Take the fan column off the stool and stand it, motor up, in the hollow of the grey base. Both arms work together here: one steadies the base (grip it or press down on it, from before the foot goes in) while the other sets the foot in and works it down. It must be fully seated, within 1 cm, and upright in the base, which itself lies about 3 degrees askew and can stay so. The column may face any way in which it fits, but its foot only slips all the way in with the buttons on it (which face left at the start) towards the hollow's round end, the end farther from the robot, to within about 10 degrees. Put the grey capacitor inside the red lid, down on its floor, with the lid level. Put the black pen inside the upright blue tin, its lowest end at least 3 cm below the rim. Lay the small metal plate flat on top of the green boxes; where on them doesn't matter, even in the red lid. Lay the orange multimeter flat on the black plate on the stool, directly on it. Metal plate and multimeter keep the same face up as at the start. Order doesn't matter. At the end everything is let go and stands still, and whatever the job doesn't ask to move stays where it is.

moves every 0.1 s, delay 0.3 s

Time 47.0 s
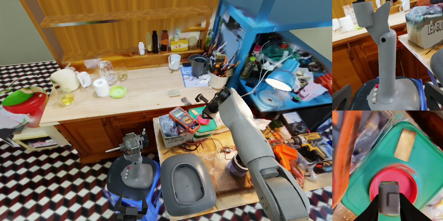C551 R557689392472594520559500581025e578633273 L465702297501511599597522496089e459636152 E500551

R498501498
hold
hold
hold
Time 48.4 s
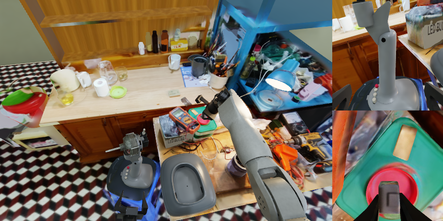C551 R557692392473594519558500581025e576633273 L465702297501511599597522496089e459636152 E500551

R500503502
R500501503
R501500502501500500514
R501500502501500500509
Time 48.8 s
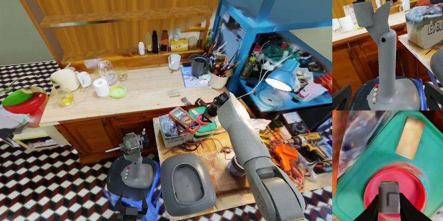C551 R557696391473594519558501581025e575633273 L465702297501511599597522496089e459636152 E500551

R501499502500500500507
R501498502
R501498502
R501498501
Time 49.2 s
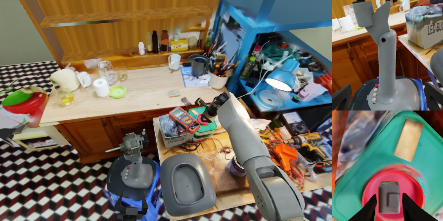C551 R557696392472594519558500581033e575633273 L465702297501511599597522496089e459636152 E500551

R500498501
R501498501
R501498501
R501498501
R501498501
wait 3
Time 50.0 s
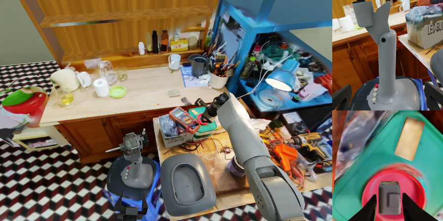C551 R557697392472594519558501581033e575633273 L465702297501511599597522496089e459636152 E500551

R500489500
R500479500
R501469494501499501500
R504467488501498501500
R509479469502495503495
R511497450501491505495
